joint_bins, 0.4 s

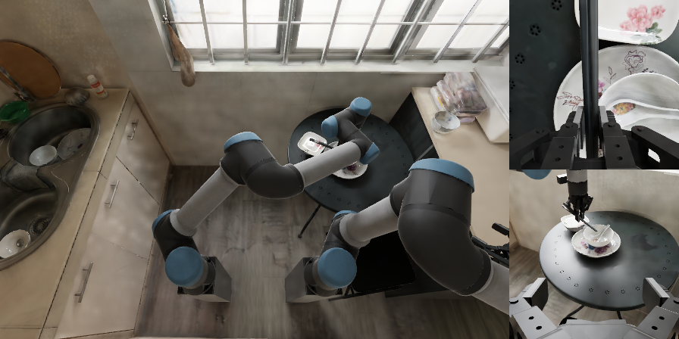R joints -297 -81 89 -42 -58 -160, 84 -670 1086, 79 39 -47, 44 -90 0, 85. L joints -238 -37 49 -101 -90 -121, 544 -376 852, 0 1 -100, 89 -46 0, 12. Camera -132 14 1828, 50 1 -87, 1 -100 0

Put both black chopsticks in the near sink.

128 128 128 128 128 128 255 139 73 209 100 131 84 1
